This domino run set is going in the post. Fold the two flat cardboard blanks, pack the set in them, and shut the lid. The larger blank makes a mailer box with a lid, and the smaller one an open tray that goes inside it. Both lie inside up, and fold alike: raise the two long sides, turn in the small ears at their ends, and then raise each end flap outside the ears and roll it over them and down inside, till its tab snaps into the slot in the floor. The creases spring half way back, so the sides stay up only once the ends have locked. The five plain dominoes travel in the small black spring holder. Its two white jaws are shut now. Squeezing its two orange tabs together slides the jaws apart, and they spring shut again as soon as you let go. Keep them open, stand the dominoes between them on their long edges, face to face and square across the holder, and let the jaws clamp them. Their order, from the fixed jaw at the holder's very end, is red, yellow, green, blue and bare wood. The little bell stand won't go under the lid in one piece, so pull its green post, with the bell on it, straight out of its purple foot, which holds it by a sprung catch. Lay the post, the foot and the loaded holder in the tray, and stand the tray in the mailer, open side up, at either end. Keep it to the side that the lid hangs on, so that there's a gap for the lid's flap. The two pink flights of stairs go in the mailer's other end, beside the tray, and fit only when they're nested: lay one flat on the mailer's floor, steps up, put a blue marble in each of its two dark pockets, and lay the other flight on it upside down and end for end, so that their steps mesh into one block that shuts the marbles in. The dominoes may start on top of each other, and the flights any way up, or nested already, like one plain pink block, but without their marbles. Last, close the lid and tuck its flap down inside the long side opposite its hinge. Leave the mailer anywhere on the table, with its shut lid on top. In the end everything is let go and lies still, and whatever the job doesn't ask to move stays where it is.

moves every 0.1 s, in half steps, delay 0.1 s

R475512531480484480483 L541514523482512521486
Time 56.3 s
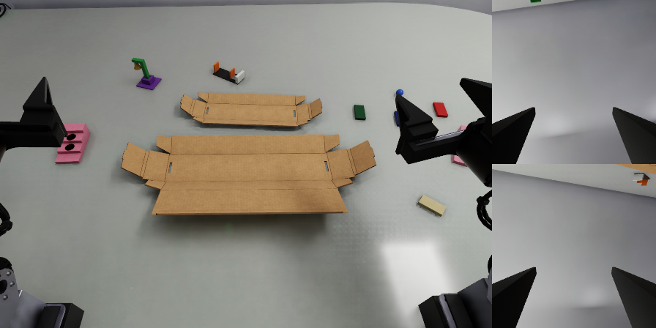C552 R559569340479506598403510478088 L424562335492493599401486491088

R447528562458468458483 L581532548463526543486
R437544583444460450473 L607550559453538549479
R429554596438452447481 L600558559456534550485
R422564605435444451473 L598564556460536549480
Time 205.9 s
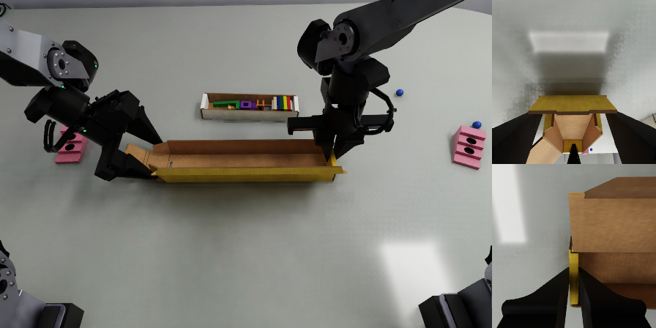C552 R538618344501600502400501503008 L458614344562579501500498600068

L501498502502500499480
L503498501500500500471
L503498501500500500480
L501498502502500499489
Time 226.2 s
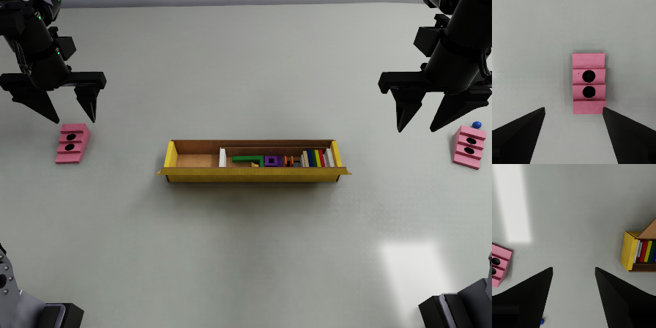C552 R565593338498600502400498503049 L419604361500600500400500499066

L483504511502498499500
L483504511
L482504509
L484504508
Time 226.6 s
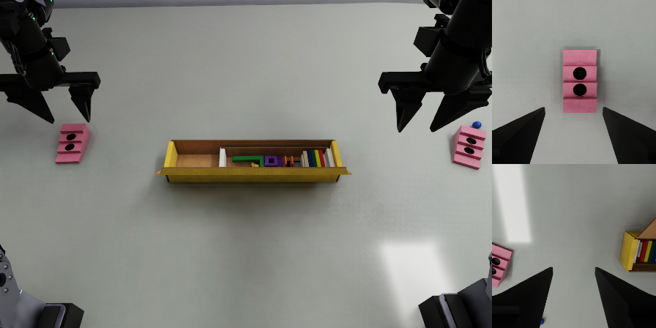C552 R565593338498600502400498503049 L416605362500600500400500497066

L488502508
L493500507
L497498507
L497498507
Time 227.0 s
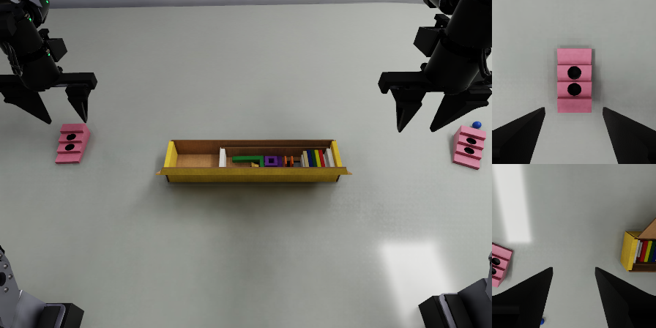C552 R565593338498600502400498503049 L414606362500600500400500497066

L499500506
L498500504
hold
hold
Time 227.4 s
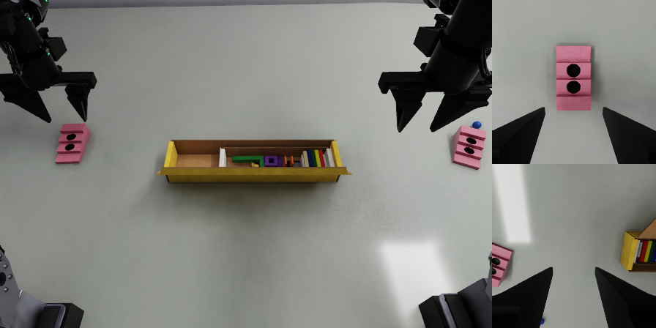C552 R565593338498600502400498503049 L414606363499600501400499498066

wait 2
L500510500
L501520502
L502522499
L502520496
L501518497
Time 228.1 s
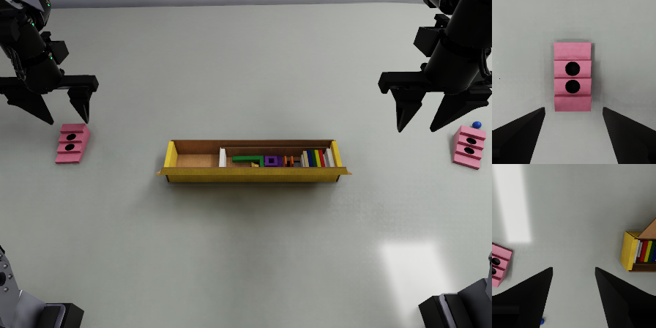C552 R565593338498600502400498503049 L414608364499600502400499498066

L502518499
L502518496
L502512496
L502508496
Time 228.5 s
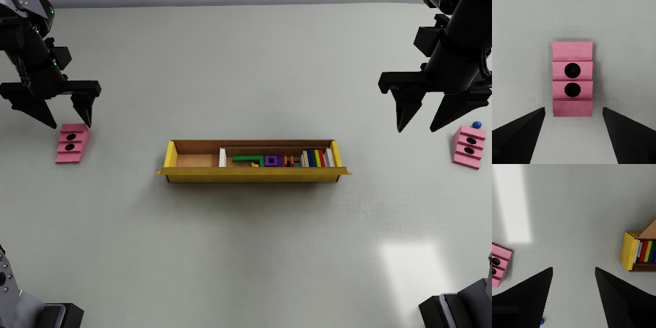C552 R565593338498600502400498503049 L414611364499600502400499498066

L502506499
L501506497500500500469
L502504496500500500469
L502502496500500500482
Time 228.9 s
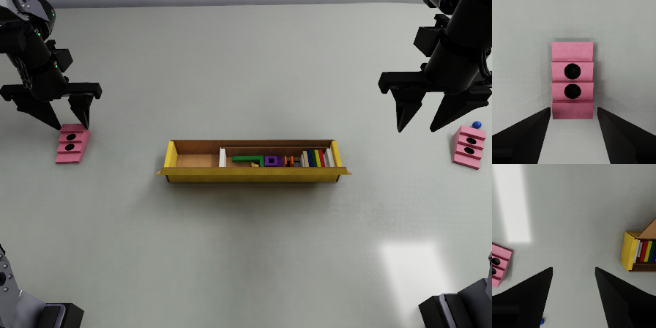C552 R565593338498600502400498503049 L414612364499600502400499498048

L502502496500500500491
L502502496498500501491
L501500497498500501491
hold
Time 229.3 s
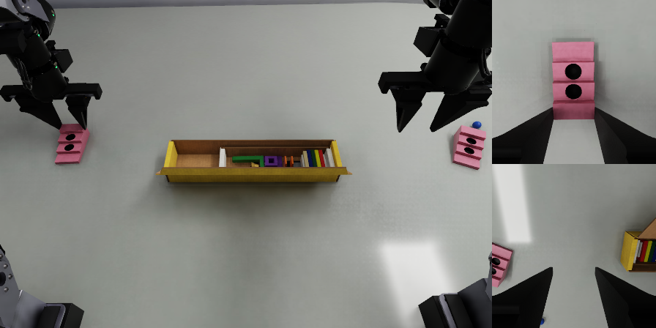C552 R565593338498600502400498503049 L414612364499600502400499498044

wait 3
L514472496500508500490
L528444492500518500490
L564436485503542498490
L593438483508560497490
L610454472505568497490
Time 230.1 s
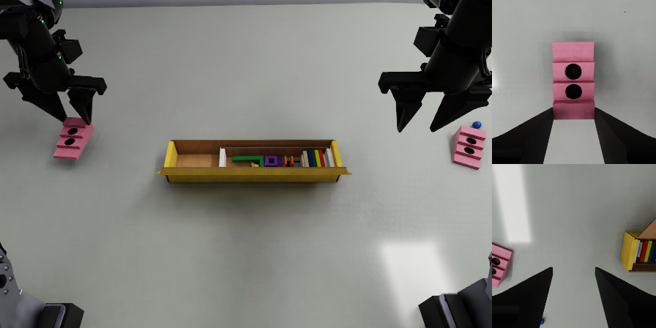C552 R565593338498600502400498503049 L422605361500600501402499518044

L615464464502572496490
L613472465505572497490
L614476467505572497490
L613482465504570495490
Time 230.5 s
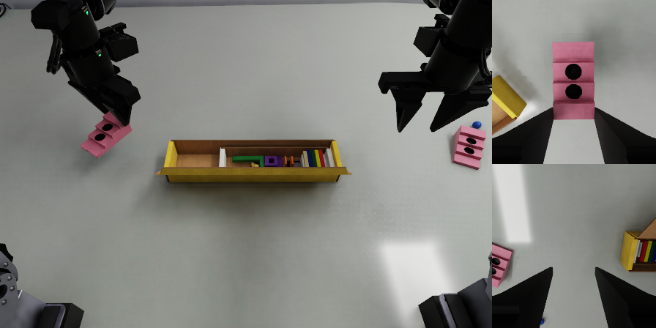C552 R565593338498600502400498503049 L444598355503600503423500564044

L615486464502572496490
L616492466504572495490
L617498467504572495490
L615508471504572495490
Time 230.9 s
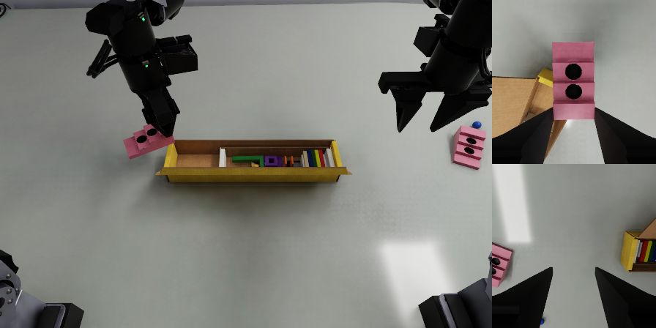C552 R565593338498600502400498503049 L466597348506600502465501594044

L616516470504572495490
L573510484505542497490
L528500499503512498490
L500494507
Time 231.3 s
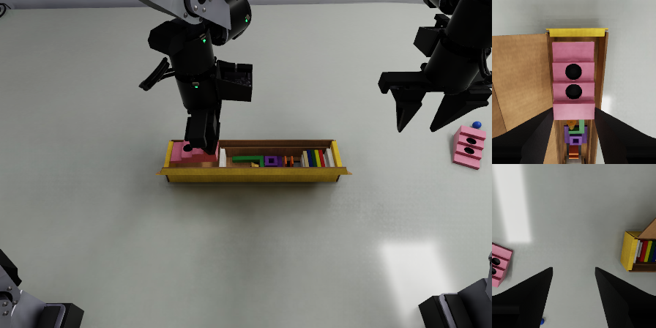C552 R565593338498600502400498503049 L484600343509600499503501600044

L500494507
L500496504
L500496504
L500496504
L502496503
L502498503
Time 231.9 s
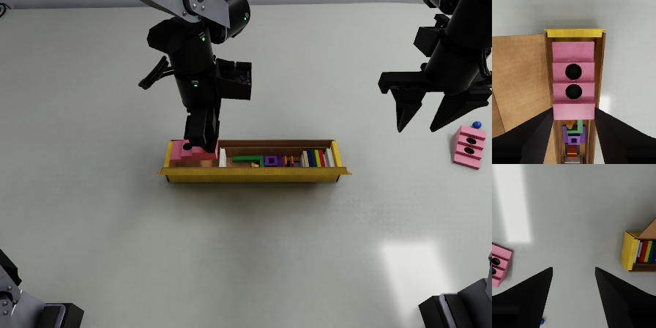C552 R565593338498600502400498503049 L484600343509600500502500600044

hold
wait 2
L503502501501500497490
L506506501500500496490
L502516499
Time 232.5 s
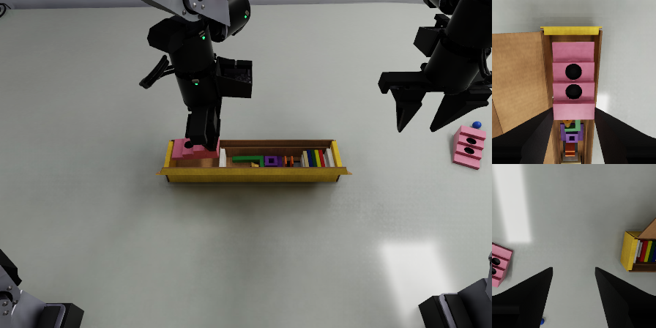C552 R565593338498600502400498503049 L484599344510600501502499600044

L496528498
L490526495
L484520494498500504490
L492522495498500508490
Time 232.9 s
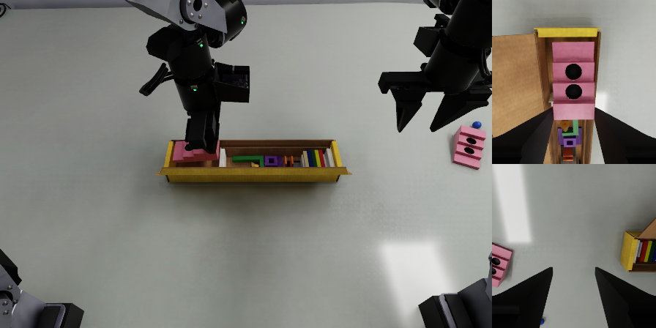C552 R565593338498600502400498503049 L483602345511599502502498600044

L502524496498500511490
L504520495498500508490
L504516495
L502516496498500504490
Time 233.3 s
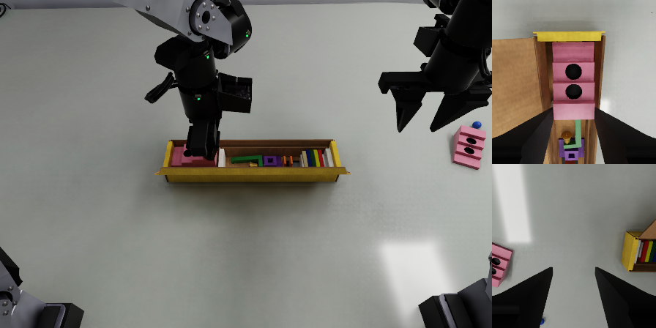C552 R565593338498600502400498503049 L483606344506600501503499600044

L502518496499500506490
L502520496
L505516497499498503514
L505516497498498501506
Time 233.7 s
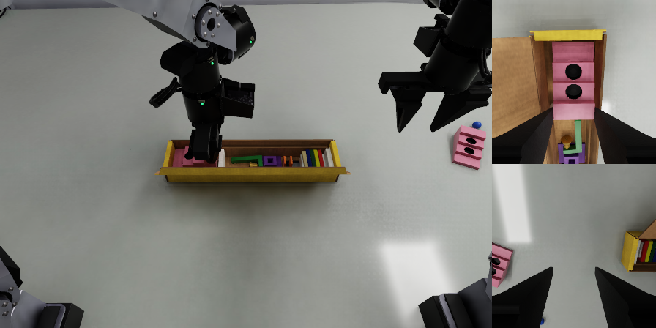C552 R565593338498600502400498503049 L483608344504600501503499600045

L504512495
L502508496
L500504496
L500504496
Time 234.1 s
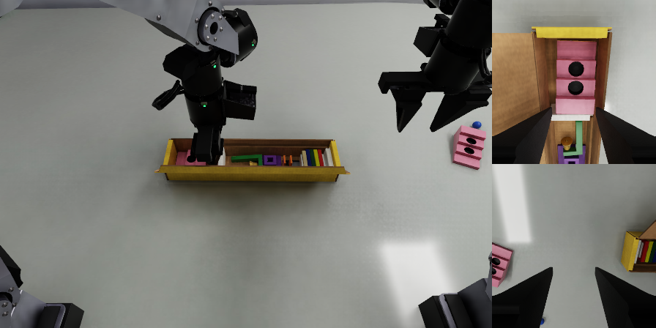C552 R565593338498600502400498503049 L484609345504600501503499600050

L501504497
L502504496
L501504497
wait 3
R514502541504522495500 L500474500
R528504580510544489500 L500448500
R534514604514550489493 L479430497503482498500
R532520605514548489493 L460420497510464493500
R535528601514550489495 L430424491511444491500
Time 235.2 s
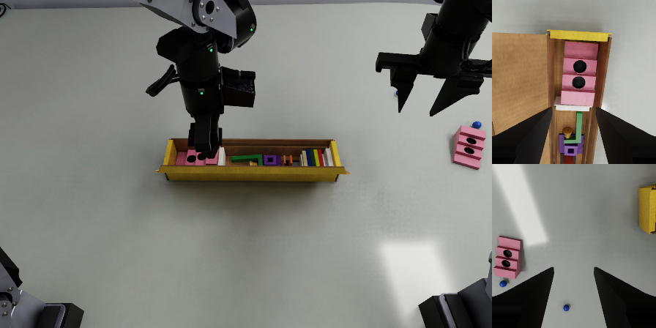C552 R570595352506600507405503531045 L482601344504600502494498600050

R533534600515548490500 L408434486511432491500
R534538597516546492500 L398442482511428491500
R532542598518548491500 L399448480512428490500
R533546595518546491500 L400454479511428488500
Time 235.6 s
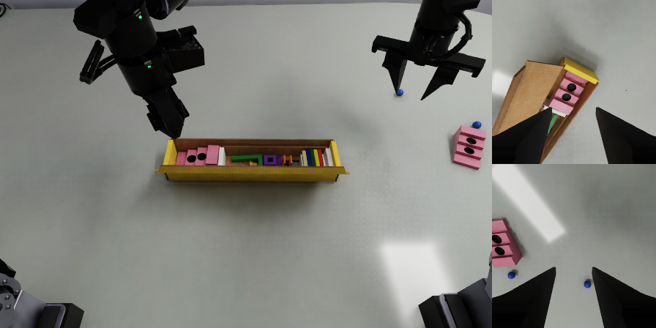C552 R577601372517598514422504563042 L466588341508599514448493585050

R532550594517544494500 L400458479511428488500
R532556591517542494500 L402464480513428487500
R530560588519542493500 L402470480513428487500
R516540554511524495500 L402480480513428487500
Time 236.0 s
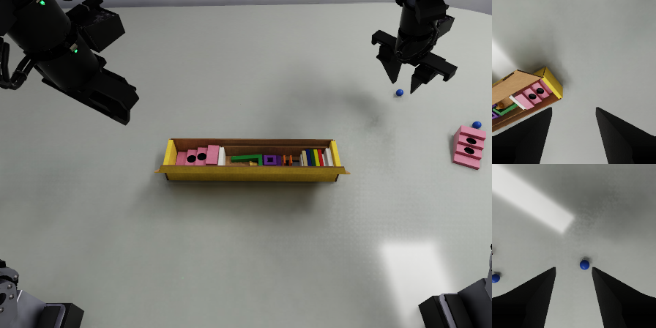C552 R583611390527594519447499584042 L447580338508596527412494546050

R505516523503506498500 L402486480515428486500
R503498505 L441494486509458492500
R502494503 L480498494503486498500
hold
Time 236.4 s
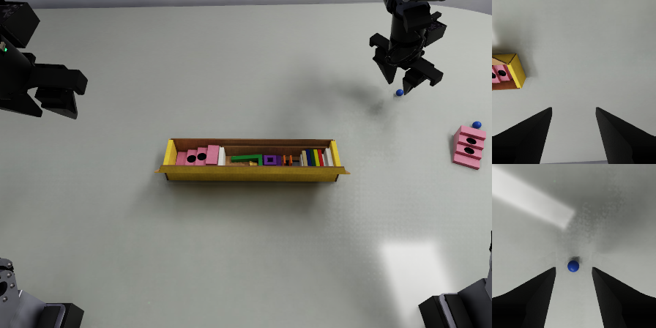C552 R585616394530593520452497588042 L432578335502593536400499509050

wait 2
R504508502
R507514503
R508518502
R507518503
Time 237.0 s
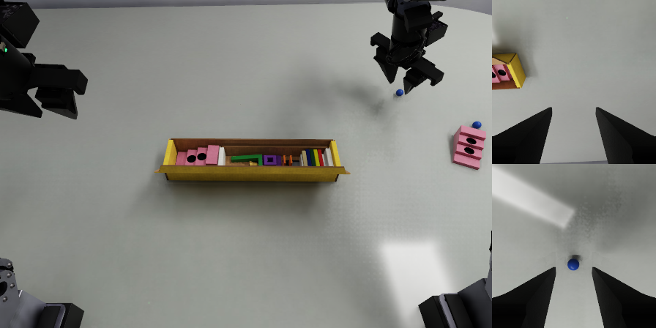C552 R585616395530593520453496588042 L432578335502593536400499509050

R506520501
R506520501
R506520501
R503516501
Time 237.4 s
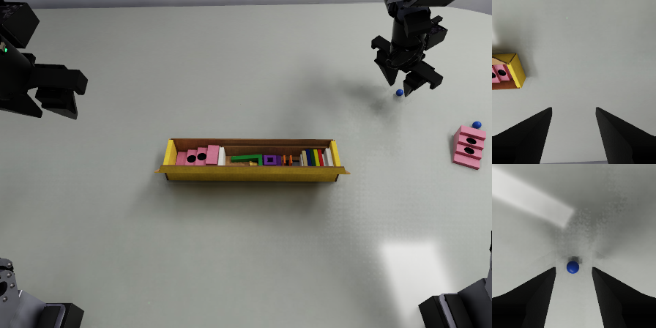C552 R587618396530593521453496588042 L432578335502593536400499509050

R502512499
R500508500499498503466
R500506500498498501466
R500506500498498501480
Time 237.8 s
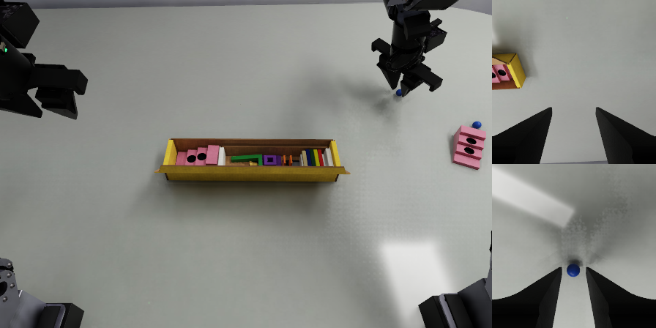C552 R587620396530593520453496588021 L432578335502593536400499509050

R499506498500498500494
R499506498500498500494
R499504498498498501494
R499504498
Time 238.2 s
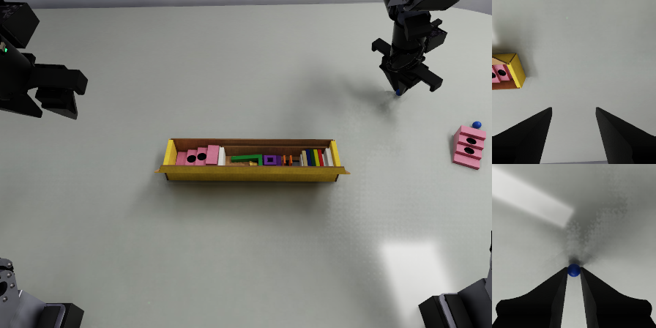C552 R587620396530593521453496588014 L432578335502593536400499509050

R499504498
hold
R499504498
R499504498
R499504498
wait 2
R486474493498492501490
R472448487497484502490
R439434472494462502490
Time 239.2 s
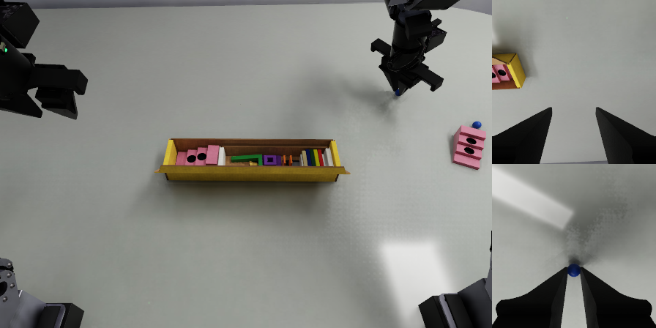C552 R586619394528594519449497586014 L432578335502593536400499509050

R407430470495442503490
R390438462494436506490
R394448454492436505490
R398458452492434505490
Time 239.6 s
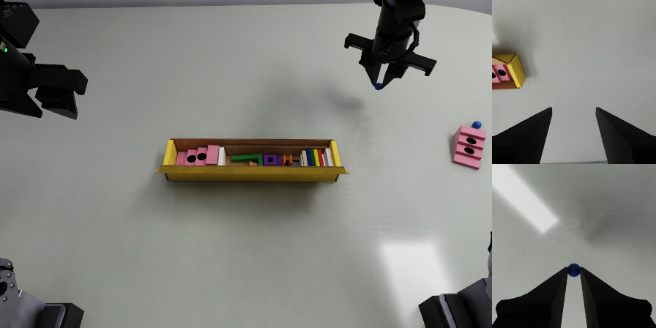C552 R567609388516596522419500559014 L432578335502593536400499509050

R394462454493434504490
R391466453496434505490
R389470453496432505490
R391474453496432505490
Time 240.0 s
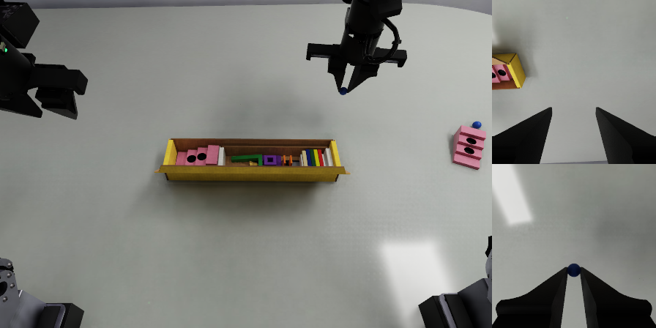C552 R545605378501598519401499514014 L432578335502593536400499509050

R391478453497432507490
R390480455498432508490
R390482455500430507490
R389486457501430509490
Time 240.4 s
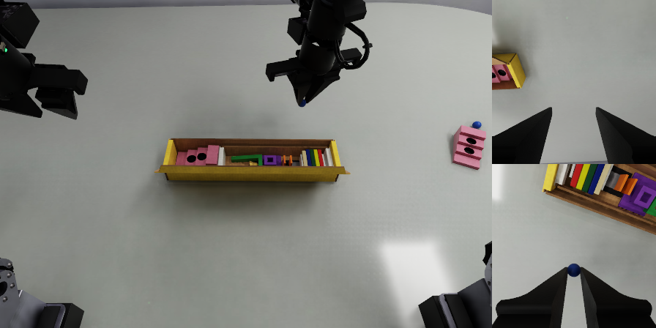C552 R523603367488599511407493464014 L432578335502593536400499509050

R388492456501432509490
R391500456501434509490
R388500456499432510490
R389508457500432512490
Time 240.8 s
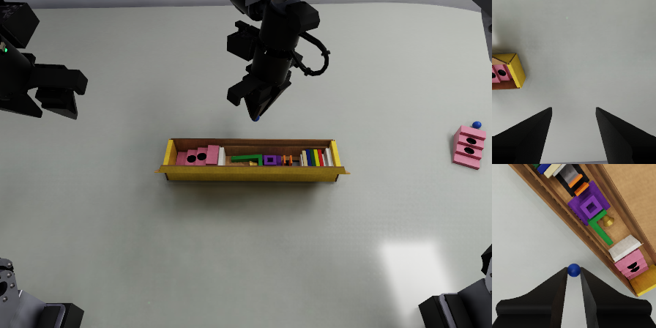C552 R501604357478598501437487424014 L432578335502593536400499509050

R389514460503434512490
R390520459503436512490
R390522459501436513490
R434510478503464508490
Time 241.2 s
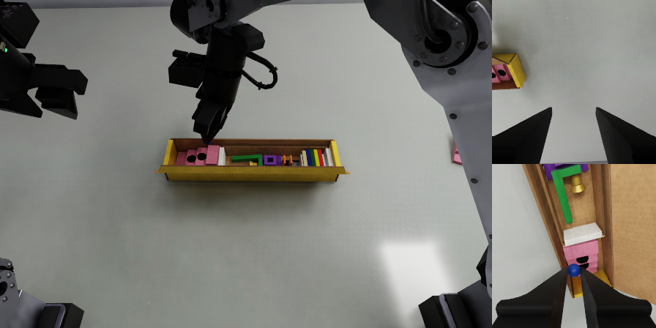C552 R479609347473595488481482403014 L432578335502593536400499509050

R476496499505492504490
R498484508
R499482510
R497484507
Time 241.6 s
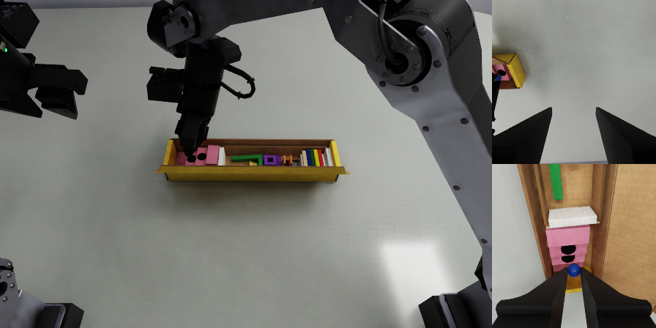C552 R474612344473595484492481402014 L432578335502593536400499509050

R497486507
R498488504
R499494503
hold
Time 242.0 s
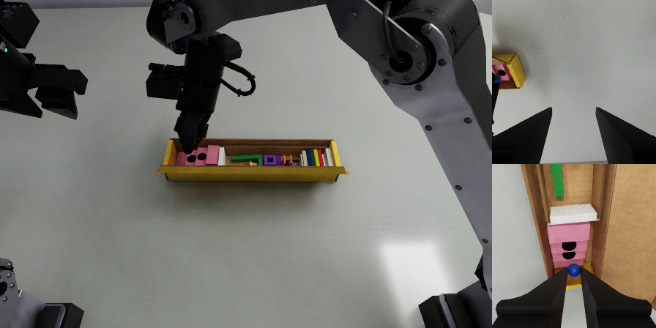C552 R474610344472595485492482402014 L432578335502593536400499509050

hold
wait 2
R501508502
R501516502
R504520500
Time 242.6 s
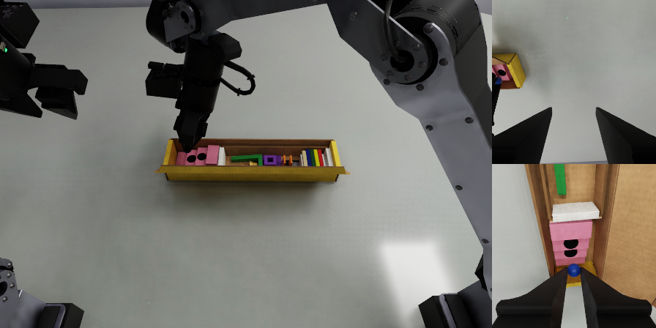C552 R473610345471595486492483402014 L432578335502593536400499509050

R506518501
R506518501
R503518501
R503520498
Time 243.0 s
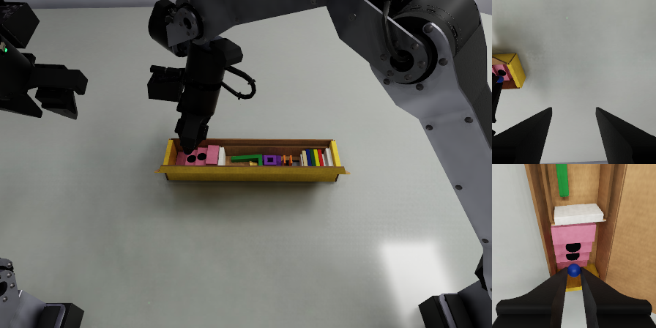C552 R473612345471595487492484402014 L432578335502593536400499509050

R503518498
R503512498499498498514
R503508498499498498509
R502504499499500498505
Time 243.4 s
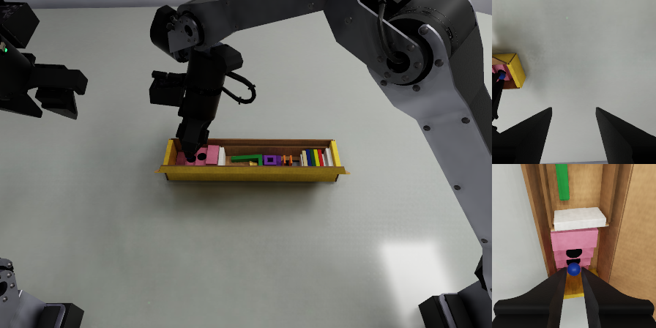C552 R473614345471595487492484402020 L432578335502593536400499509050

R502504499
R502506499
R502504499
hold
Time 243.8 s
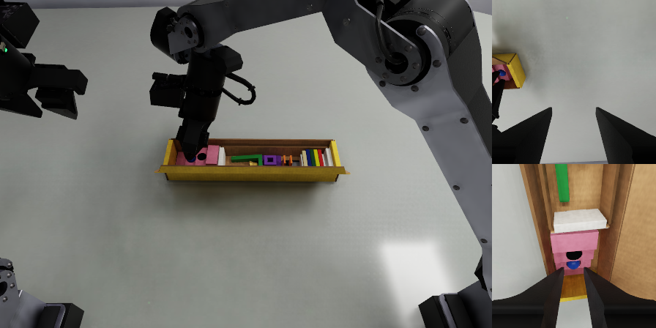C552 R474615345472595486492483402023 L432578335502593536400499509050

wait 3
R506472501
R509444503
R538436511500512500500
R562438519502526499500
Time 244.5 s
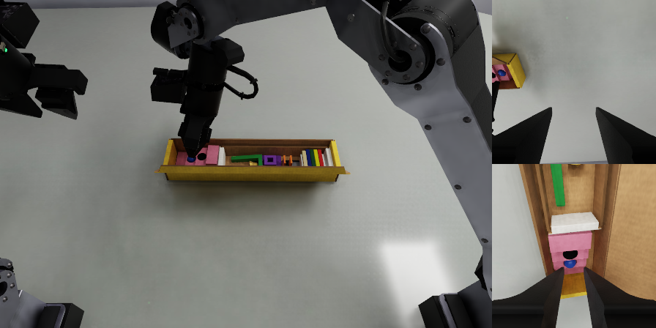C552 R476611345473595485491482402023 L432578335502593536400499509050

R596456519498538494500
R611470514497542492500
R617478512497544492509
R617480512497546492509
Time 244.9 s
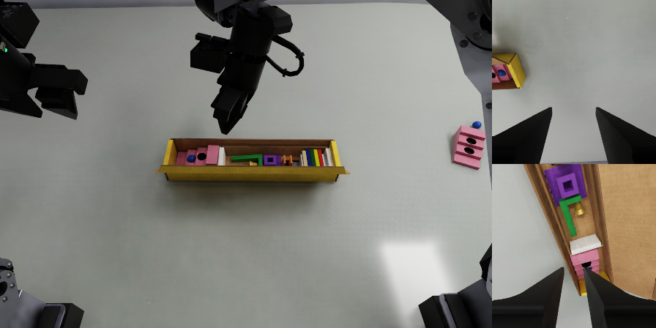C552 R494602349474596492466483408024 L432578335502593536400499509050

R616484513496546493515
R616490513497544495511
R616494513498546494506
R615496512497546492500
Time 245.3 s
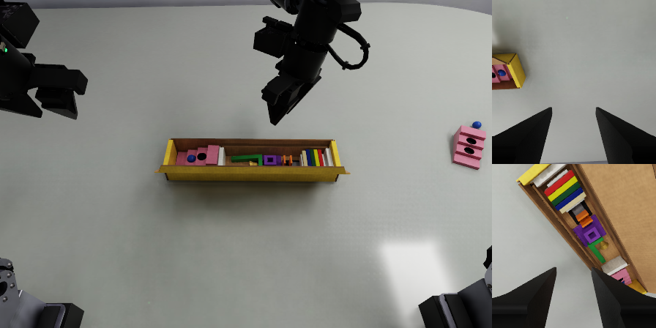C552 R517599353477597498438483424041 L432578335502593536400499509050

R613498513496546493500
R616500513497546495500
R616502513497546495500
R616504513496546493500
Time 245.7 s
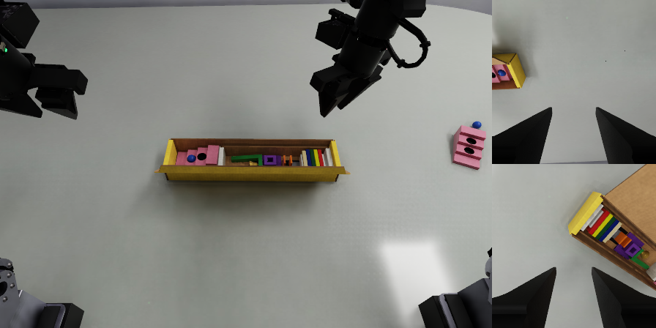C552 R537599356481598502418485444041 L432578335502593536400499509050

R614508514496546493500
R612508516495546496500
R611510514495546496500
R611512514497546495500
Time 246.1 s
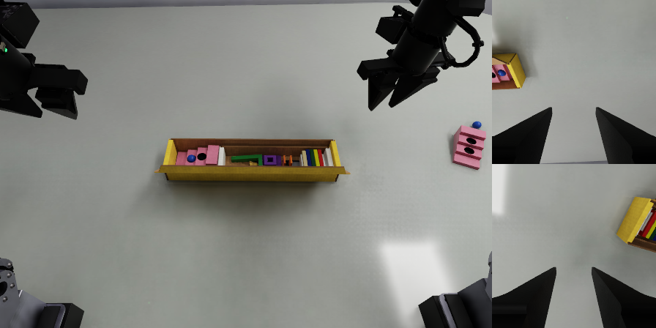C552 R562600360487599506403488477041 L432578335502593536400499509050

R611518514495546496500
R613518517495546496500
R612522518494546494500
R610524519497546495500
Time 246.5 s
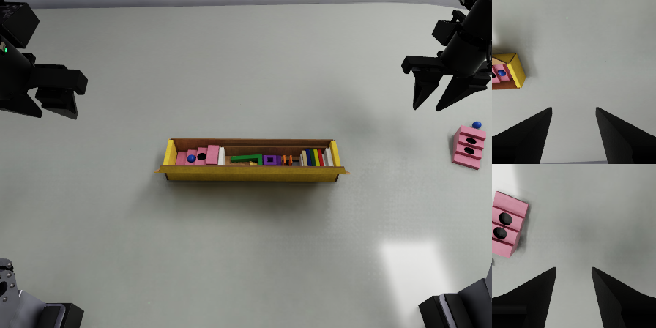C552 R585604362492600505401491509041 L432578335502593536400499509050

R609530518497544495500
R611534517497544495500
R608538520495544496500
R610538522497542495500
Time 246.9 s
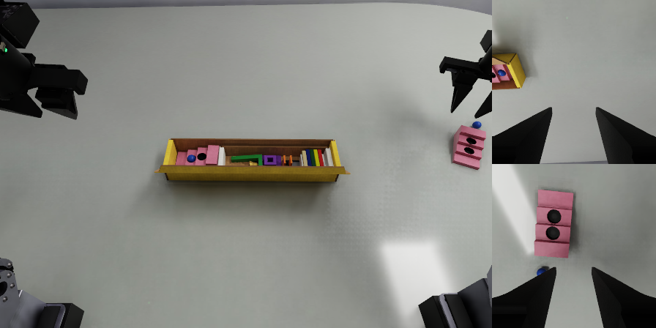C552 R604609365496600504407495536041 L432578335502593536400499509050

R566524514499524498500
R523508506500508500500
R499496506
R496496505
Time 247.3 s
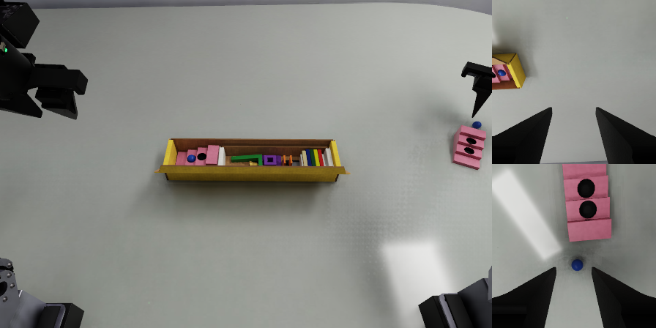C552 R618615367498600502415498553041 L432578335502593536400499509050

R497498502
hold
hold
hold
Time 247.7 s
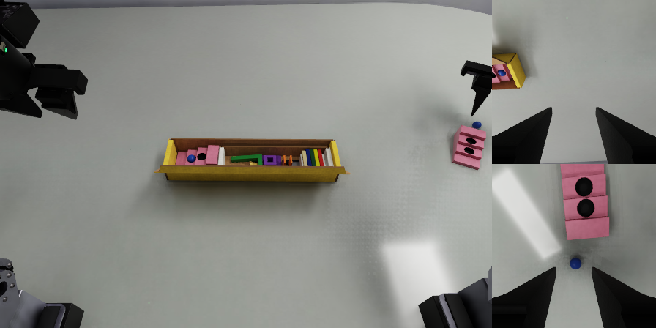C552 R618615367499600502415498553041 L432578335502593536400499509050

hold
R500510500
R501520502
R499522503
R501522502
R500520500
R501520502
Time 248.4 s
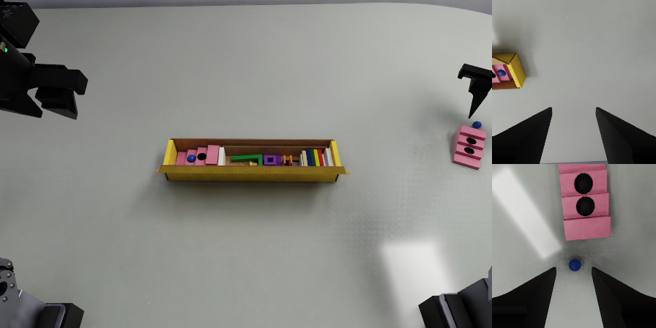C552 R618617368499600503415498553041 L432578335502593536400499509050

R501520502
R500518500
R500514500
R500510500
